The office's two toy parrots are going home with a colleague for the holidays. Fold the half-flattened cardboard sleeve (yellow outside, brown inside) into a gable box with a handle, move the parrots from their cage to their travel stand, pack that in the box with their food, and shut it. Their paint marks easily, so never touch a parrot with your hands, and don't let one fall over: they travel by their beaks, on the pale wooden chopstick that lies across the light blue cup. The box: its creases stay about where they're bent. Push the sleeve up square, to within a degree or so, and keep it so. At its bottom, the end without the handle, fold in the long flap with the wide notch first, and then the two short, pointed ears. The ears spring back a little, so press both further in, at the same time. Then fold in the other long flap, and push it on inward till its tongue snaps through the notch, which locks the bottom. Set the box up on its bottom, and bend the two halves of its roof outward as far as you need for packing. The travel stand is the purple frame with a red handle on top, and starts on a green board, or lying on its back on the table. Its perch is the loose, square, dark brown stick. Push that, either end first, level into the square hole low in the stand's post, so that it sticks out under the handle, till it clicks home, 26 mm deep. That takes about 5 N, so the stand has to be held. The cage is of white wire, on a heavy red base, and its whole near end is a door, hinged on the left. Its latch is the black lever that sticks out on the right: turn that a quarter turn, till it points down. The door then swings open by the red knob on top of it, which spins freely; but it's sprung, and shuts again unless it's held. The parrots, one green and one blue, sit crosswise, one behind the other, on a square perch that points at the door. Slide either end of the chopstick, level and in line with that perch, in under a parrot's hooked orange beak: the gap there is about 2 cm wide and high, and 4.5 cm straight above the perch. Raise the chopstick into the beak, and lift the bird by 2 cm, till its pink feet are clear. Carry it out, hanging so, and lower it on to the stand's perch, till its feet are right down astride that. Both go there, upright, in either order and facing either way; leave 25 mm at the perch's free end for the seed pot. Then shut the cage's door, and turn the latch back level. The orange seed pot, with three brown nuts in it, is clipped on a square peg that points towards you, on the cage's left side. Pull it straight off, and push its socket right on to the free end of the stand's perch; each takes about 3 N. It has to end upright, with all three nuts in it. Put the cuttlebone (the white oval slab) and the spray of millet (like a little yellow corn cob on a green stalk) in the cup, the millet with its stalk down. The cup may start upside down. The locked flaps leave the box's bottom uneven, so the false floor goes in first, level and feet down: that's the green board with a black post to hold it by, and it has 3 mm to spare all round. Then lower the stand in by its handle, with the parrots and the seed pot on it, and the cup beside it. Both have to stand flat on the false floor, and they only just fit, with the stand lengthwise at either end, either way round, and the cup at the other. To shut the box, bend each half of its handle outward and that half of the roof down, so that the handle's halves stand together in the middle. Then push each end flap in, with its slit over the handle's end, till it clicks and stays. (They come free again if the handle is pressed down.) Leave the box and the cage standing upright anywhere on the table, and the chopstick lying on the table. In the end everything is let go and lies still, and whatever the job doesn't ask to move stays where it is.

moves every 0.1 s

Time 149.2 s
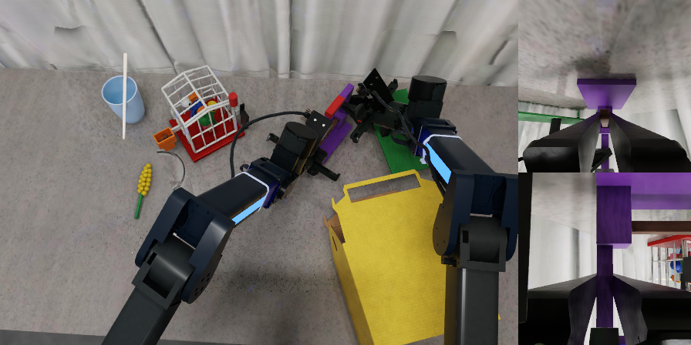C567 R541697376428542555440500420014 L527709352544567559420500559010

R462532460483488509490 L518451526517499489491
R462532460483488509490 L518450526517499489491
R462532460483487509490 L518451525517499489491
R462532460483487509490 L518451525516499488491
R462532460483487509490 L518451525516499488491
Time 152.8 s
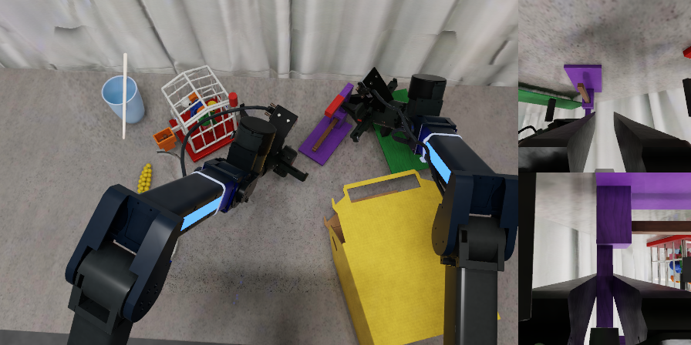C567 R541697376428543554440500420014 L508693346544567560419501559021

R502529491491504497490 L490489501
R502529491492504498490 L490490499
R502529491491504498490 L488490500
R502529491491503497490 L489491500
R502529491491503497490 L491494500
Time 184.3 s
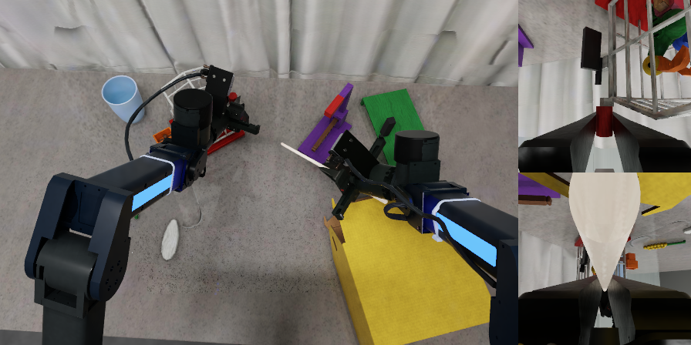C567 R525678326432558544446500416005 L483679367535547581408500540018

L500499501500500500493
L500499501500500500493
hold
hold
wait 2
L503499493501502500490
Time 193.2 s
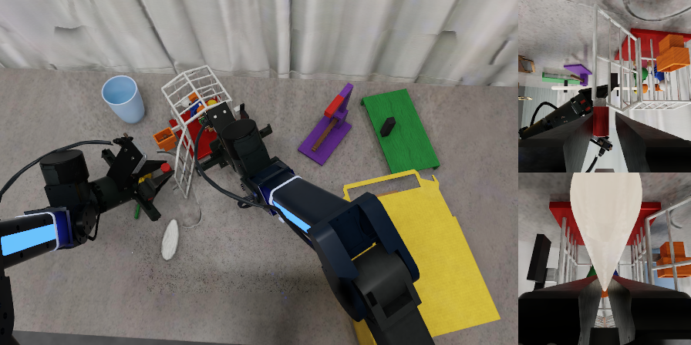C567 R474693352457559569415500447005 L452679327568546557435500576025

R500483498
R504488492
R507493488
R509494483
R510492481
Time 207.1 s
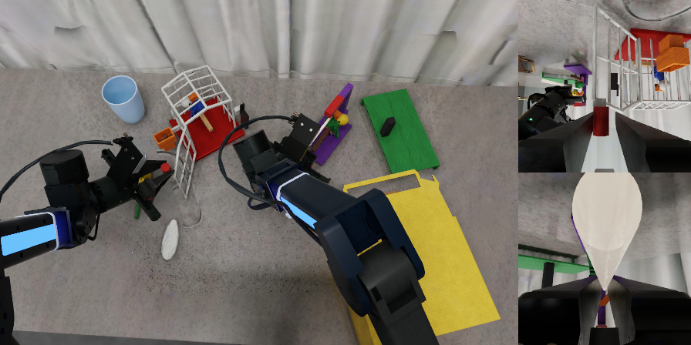C567 R522699348547559566419500559005 L452679327568546557435500576025

R499496494
R499496495
R498496495
R497496493
R496496492
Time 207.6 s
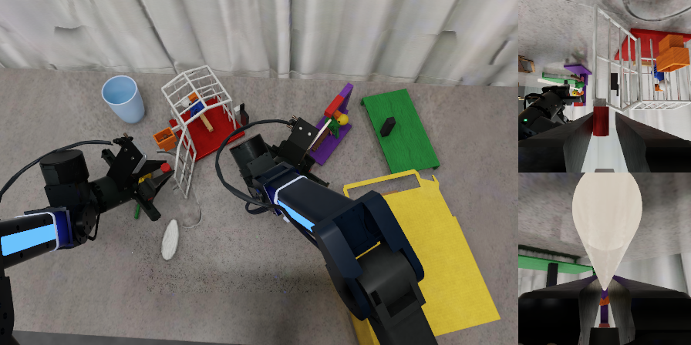C567 R521699345548559565420500560005 L452679327568546557435500576025

R496496494
R499497497
R501497498
R502497499
R502497499
R502497500
R502497500
R502497499
R502497499
R502497500
R502497500
R502496500
R502496500
R502497500
R502497500
R502496500
R502496500
R502497500
R502497500
R502496500
R502496500
R502497500
R502497500
R502496500
R502496500
R502497500
R494496498501493499496 L498500501
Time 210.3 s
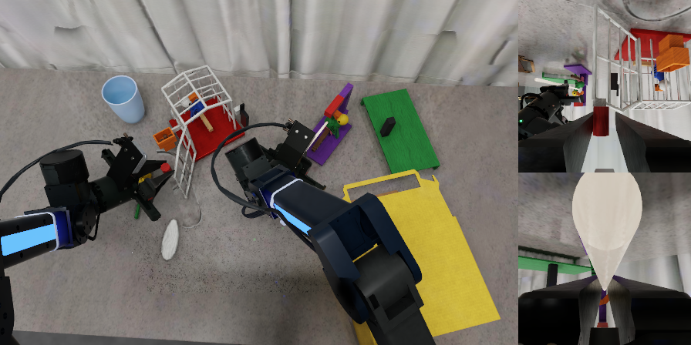C567 R520699344547559566419500559005 L452679327568546557435500576025

R486496496501485499496 L497500502
R478496497501480500496 L496500502
R474495498501478500496 L496500502
R475495497501478500496 L498500502
R476495497501477500496
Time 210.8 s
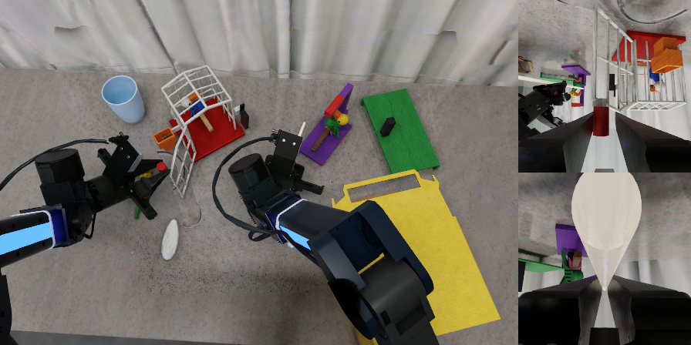C567 R511699341527558577405500533005 L450679328567547558435501576025

R476494497501478500496
R475494497501478500496
R475494497501478500496
R475495496501477501496
R475495495501477501496
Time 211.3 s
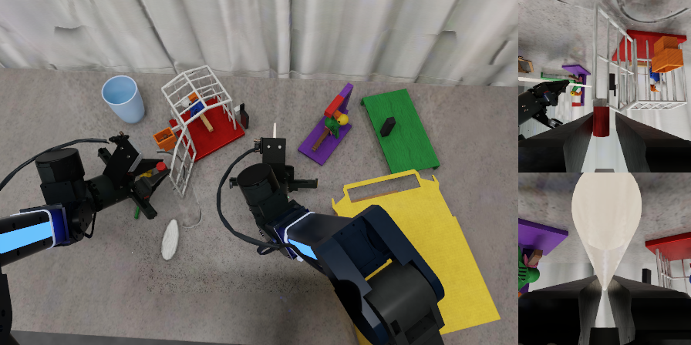C567 R502699339500559581400500500005 L450679328567547557435501576025

R474494495501477500496
R476494495502478500496
R477495495502478500496
R477495495501478500496
R476494495501477500496
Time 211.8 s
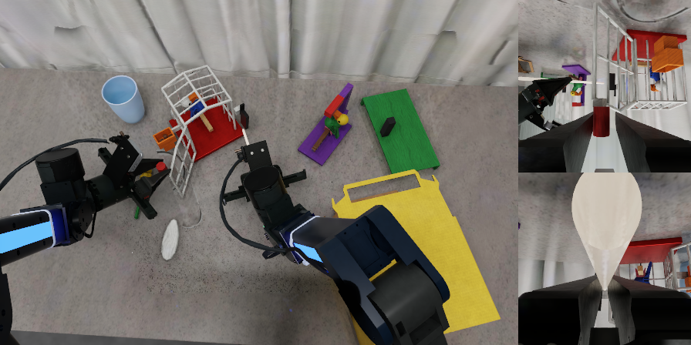C567 R492698336474559576405500467005 L450679328567546557435500576025

R476495497501479501496
R477495501502481501496
R481496502502486501496
R487499503501491500496
R491500505500495500496
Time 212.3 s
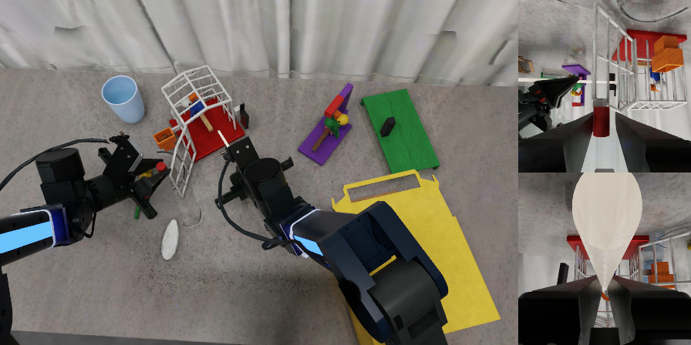C567 R484697337458557570414500449005 L450679328568546557435500576025

R493500506
R494500506
R494500505
R494500505
R495501504
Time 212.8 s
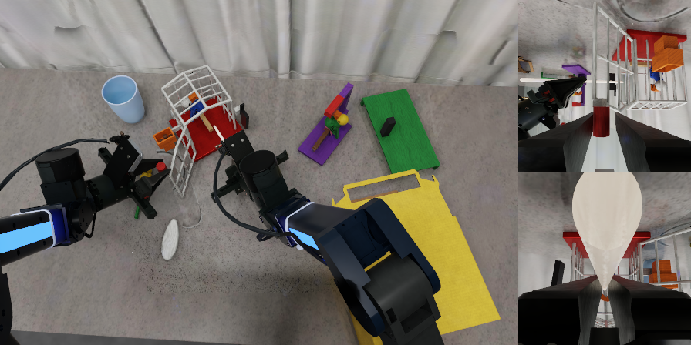C567 R482697340458558570415500448005 L450679328568546557435500576025

R496500501
R498500500
R498499499
R498499499
R498499499
R498499499
R498499499
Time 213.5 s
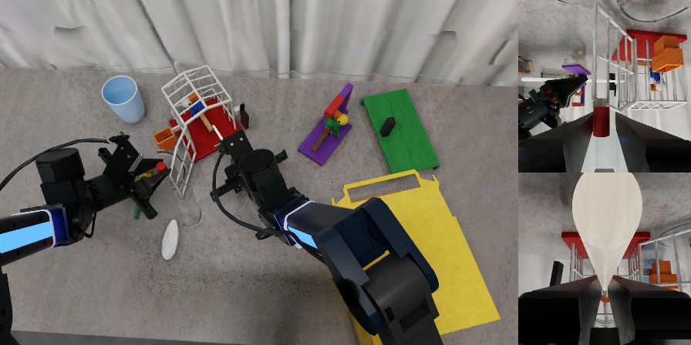C567 R481698341457558570415500448005 L450679328568546557435500576025

hold
hold
hold
hold
R498499506
R496499511
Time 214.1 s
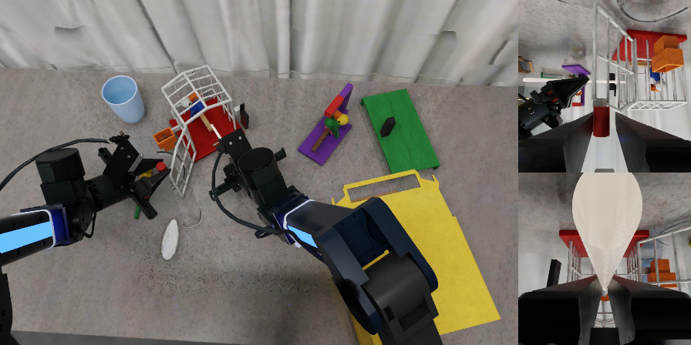C567 R480697342456557570415500447005 L450679328568546557435500576025

R493500515
R491503515
R489503516
R489503517
R489503517
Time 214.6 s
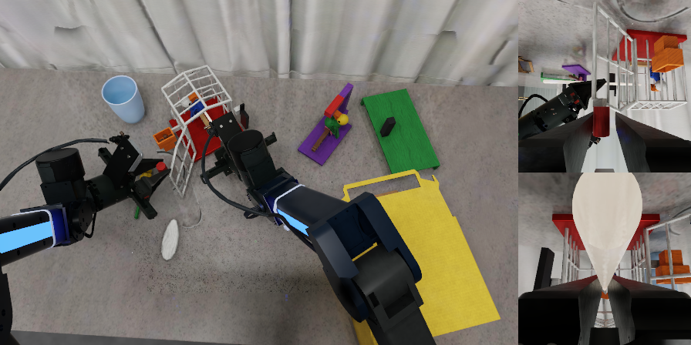C567 R475696351456556570415500447005 L450679328568546557435500576025

R489503517
R494504509
R495504508
R494504510
R493503510
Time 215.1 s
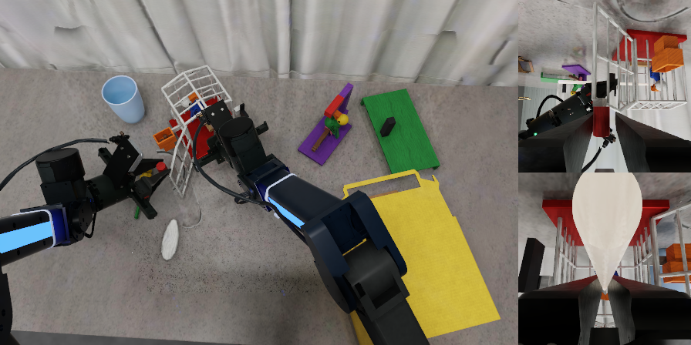C567 R471697357456557570415500447005 L450679328568546557435500576025

R496503505
R497504504
R496503505
R496503506
R496503505
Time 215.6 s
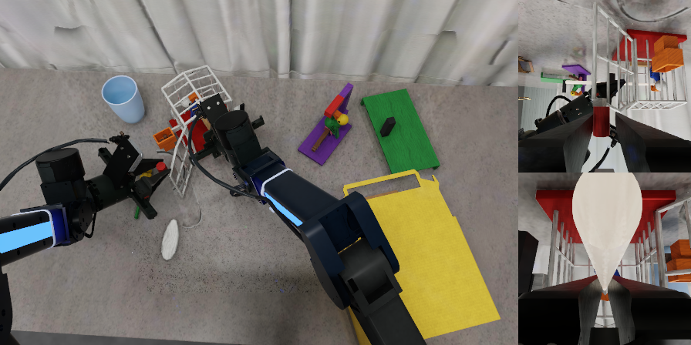C567 R470697360456557570415500447005 L450679328568546557435500576025

R496503505
R497503504
R498503502
R499503500
R500503499
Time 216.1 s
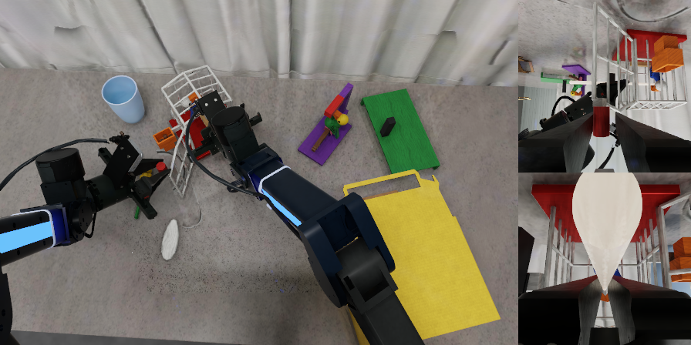C567 R468697361456557569415500447005 L450679328568546557435500576025

R500503499
R500503500
R500503499
R500503499
R500503499
R500503499
R500503499
R500502499
R500502500
R500502500
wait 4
R500496499
R500492499
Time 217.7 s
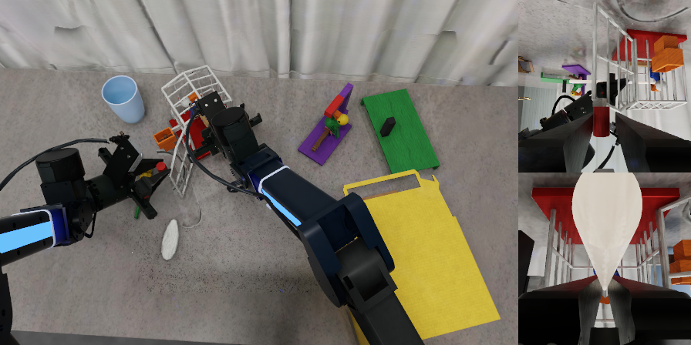C567 R469697361457558569415500447005 L450679328568546557435500576025

R500488500
R499484501
R500483500
R500483500
R500483499
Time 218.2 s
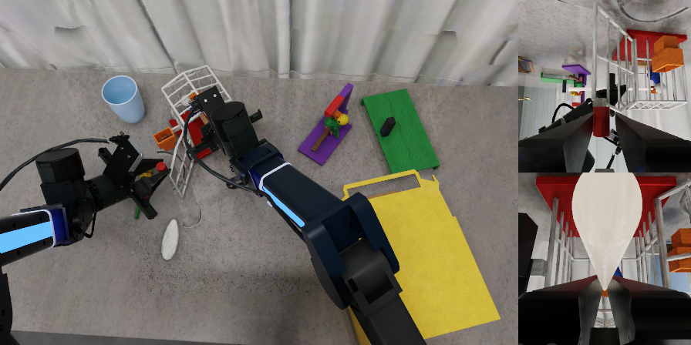C567 R469693361457559568415500447005 L450679328568546557435500576025

R500483499
R503488494
R506492489
R508493485
R509491484503500501496
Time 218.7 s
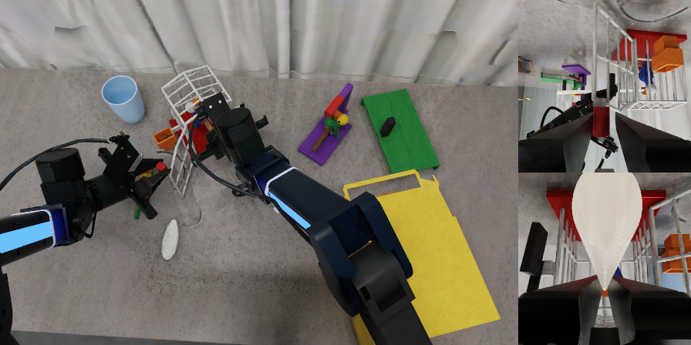C567 R472692355458560567415500447005 L450679328568546557435500576025

R511489481503500502496
R513489478503500502496
R514490476503500502496
R514490476503500502496
R515490478503503502496
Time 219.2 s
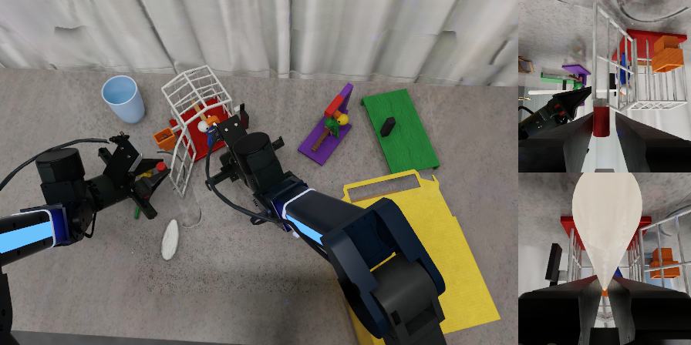C567 R480692343458560568415500447005 L450679328568546557435500576025

R516491479503505502496
R516491487503513502496
R515491494503519502496
R514491497502522502496
R516493497502522502496
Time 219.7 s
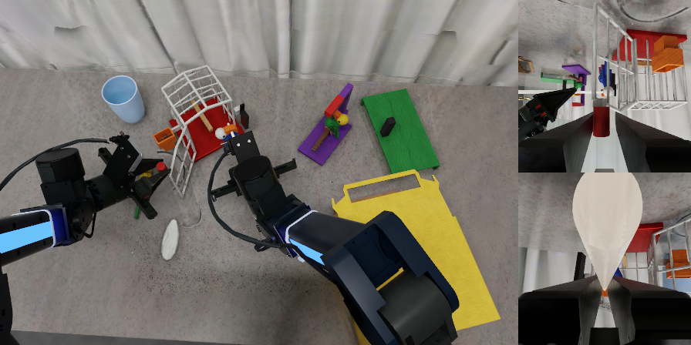C567 R487691336473559576406501466005 L450679328568546557435500576025

R517494497502523502496
R519495497501523502496
R519495496501523502496
R519495495501523502496
R519495496501524501496
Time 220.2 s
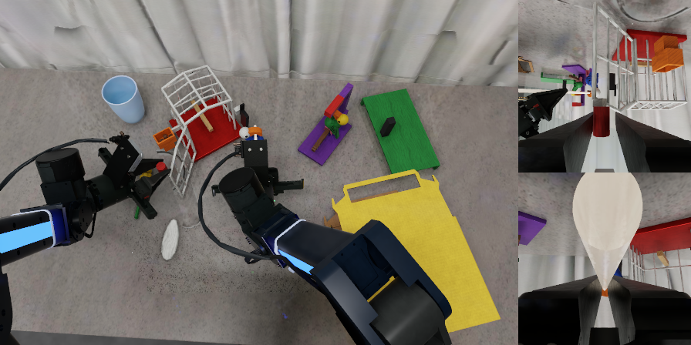C567 R495691334499559581400501499005 L450679328568546557435500576025

R519495496502524501496
R520496495502523501496
R520499493501523500496
R520499493500524500496
R521498493501524500496
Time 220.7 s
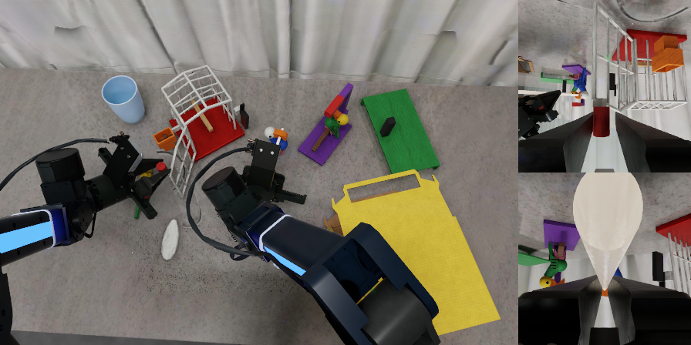C567 R501691333523559577404500529005 L450679328568546557435500576025

R522499492501523500496
R521499493501522499496
R515498494501515499496
R514498496501512498496
R513497498502510498496
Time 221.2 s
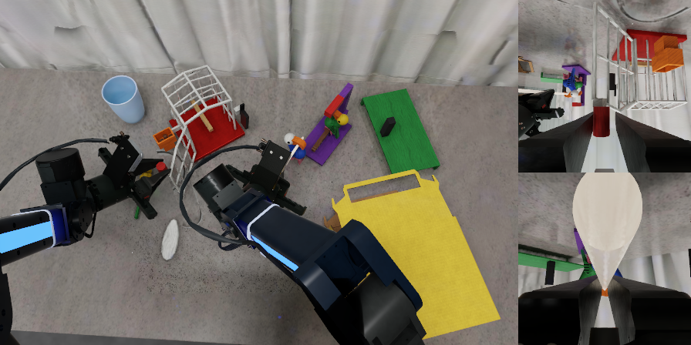C567 R507692330541560568415499552005 L450679328568546557435500576025

R514497499502510498496
R513497502502507498496
R511497504502505498496
R510497506502503498496
R508496504502502497496
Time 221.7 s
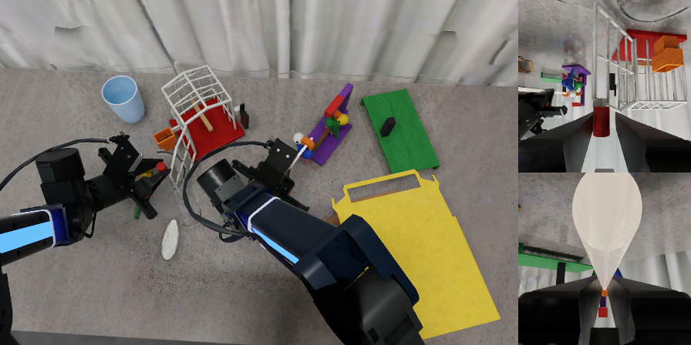C567 R510693331547560565419499559005 L450679328568546557435500576025

R506496502502501497496
R504495501502501497496
R504495501502501498496
R505495500501501497496
R505495500501501497496
R505496500501501497496
R504495500502502498496
R504495500502502498496
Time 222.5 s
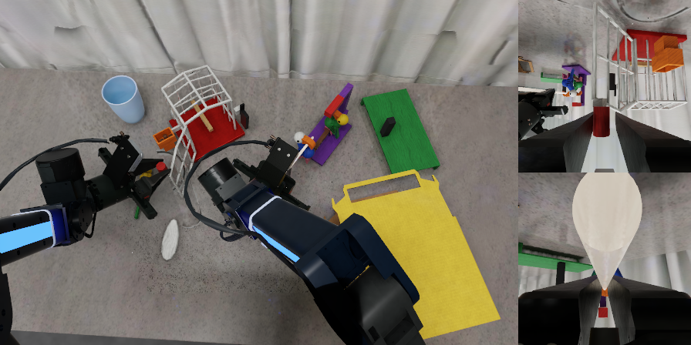C567 R511693332547560565419499559005 L450679328568546557435500576025

R504496500501501497496
R504496500501501497496
R505496500501501497496
R505495500502501498496
R504495500502501498496
R504495500502501498496
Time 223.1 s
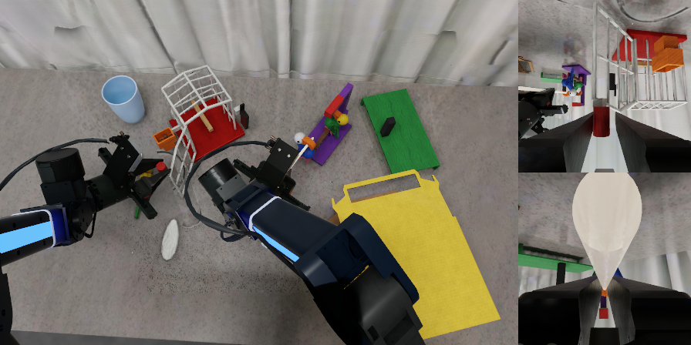C567 R511693332547560565419499559005 L450679328568546557435500576025

R504494500502501498496
R504494500501501497496
R504494500501501497496
R504494500502501498496
R504494500502501498496
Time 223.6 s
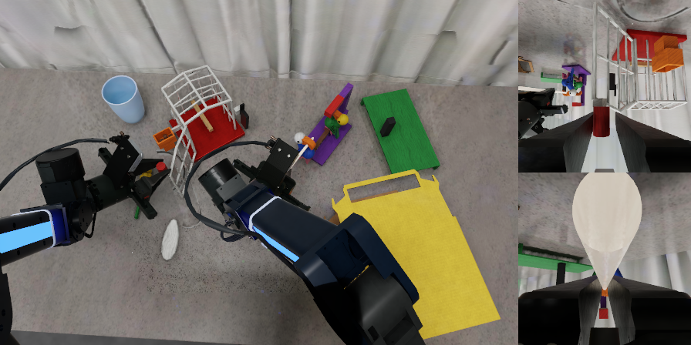C567 R511693332547560565419499559005 L450679328568546557435500576025

R504494500502502498496
R504493501502502498496
R504493501501501497496
R504494500501501497496
R504495500502501497496
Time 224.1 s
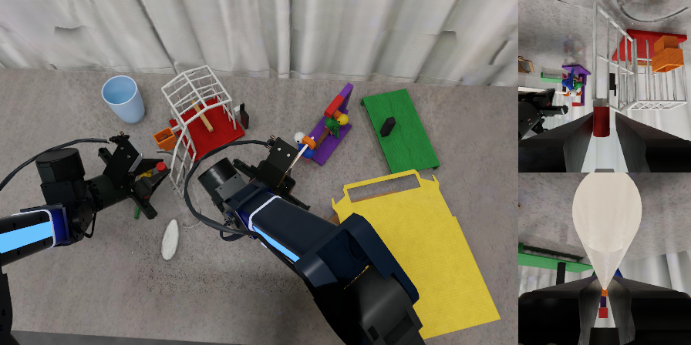C567 R511693332547560565419499559005 L450679328568546557435500576024

R504495500502501498496
R504495500502501498496
R504495500501501497496
R504494500501501497496
R504495500501501498496
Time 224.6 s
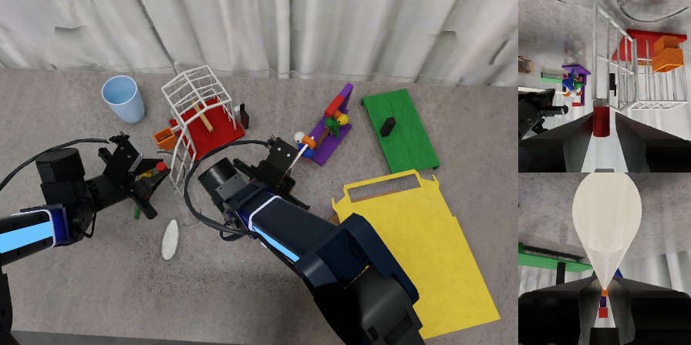C567 R511693332547560565419499559005 L450679328568546557435500576024

R504495500502501498496
R504495500502501498496
R504495500501501498496
R504495500501501497496
R504495500501501497496
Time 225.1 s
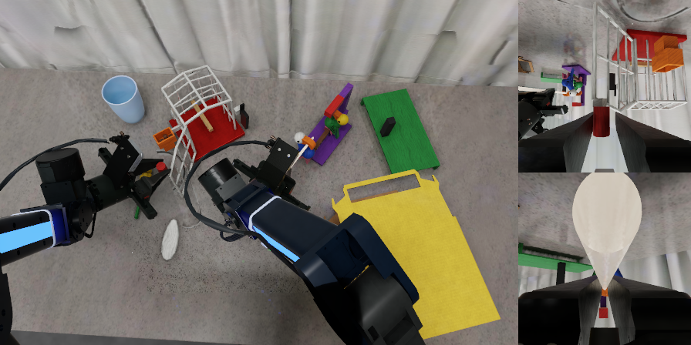C567 R511693332547560565419499559005 L450679328568546557435500576024

R504494500502501498496
R504495500502501498496
R504495500501501498496
R504494500501501498496
R504494500501501498496
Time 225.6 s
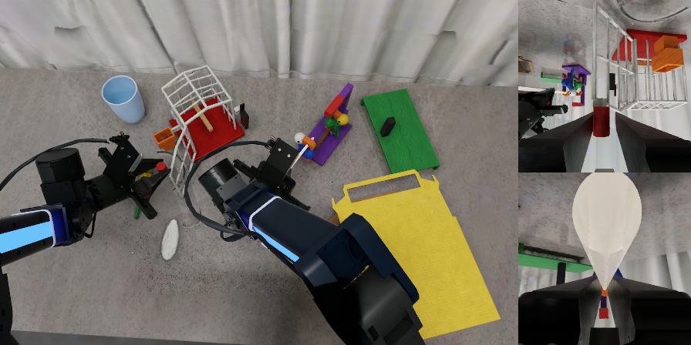C567 R511693332547560565419499559005 L450679328568546557435500576024

R504494500502501498496
R505491500502502496496
R507488500503503495496
R507489500503503495496
R506492500502502497496
